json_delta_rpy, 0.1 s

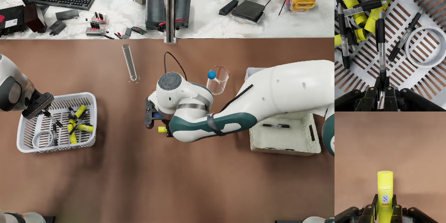R 400 6 58, 1 0 -100, 100 0 1, 24. L 467 557 74, 0 0 -100, -79 62 0, 10. Camera 8 -1 937, 48 2 -88, 2 -100 -2

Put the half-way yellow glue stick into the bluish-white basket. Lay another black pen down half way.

{"right": {"position": {"x": 0.1, "y": -0.3, "z": 12.4}, "grip": 0.00}, "left": {"position": {"x": -0.6, "y": -0.5, "z": 16.0}, "grip": 0.00}}
